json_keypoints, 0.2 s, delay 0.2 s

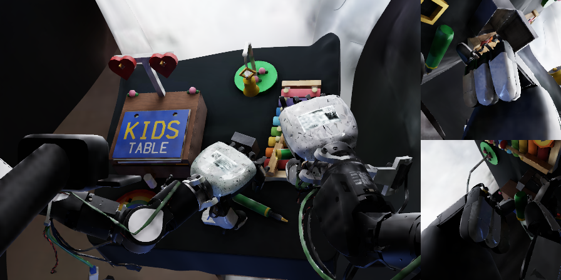R 352 -144 145, 23 47 -85, -93 -14 -33, 16, tips 14 88 73, 13 47 77, 17 73 10, 36 72 1, 51 71 -11. L 329 -56 16, -17 -63 -76, 91 -39 12, 44, tips 39 -105 75, 36 -35 78, 22 -73 14, 35 -72 0, 48 -70 -14. Camera -5 -194 724, 53 26 -80, 14 -97 -22
{"right": {"points": [324.8, -200.4, 247.3, 369.0, -141.2, 151.1, 335.9, -146.2, 139.3], "thumb": [13.6, 87.8, 73.0], "index": [12.6, 47.2, 76.9], "middle": [17.0, 73.4, 9.9], "ring": [35.6, 71.9, 0.7], "little": [51.1, 70.8, -10.6]}, "left": {"points": [349.3, 19.1, 107.1, 358.2, -68.7, 19.7, 299.9, -43.8, 12.1], "thumb": [38.6, -104.9, 74.6], "index": [36.3, -35.2, 77.9], "middle": [22.2, -73.1, 14.1], "ring": [34.7, -72.2, -0.2], "little": [48.2, -70.2, -14.1]}}

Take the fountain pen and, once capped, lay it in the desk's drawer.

{"right": {"points": [325.0, -200.5, 247.3, 362.0, -142.5, 148.5, 343.4, -145.4, 141.8], "thumb": [13.6, 87.9, 73.0], "index": [12.6, 47.1, 77.0]}, "left": {"points": [349.4, 19.6, 103.9, 344.9, -62.6, 14.9, 313.3, -49.0, 10.7], "thumb": [38.7, -100.9, 73.8], "index": [36.7, -39.1, 76.8]}}
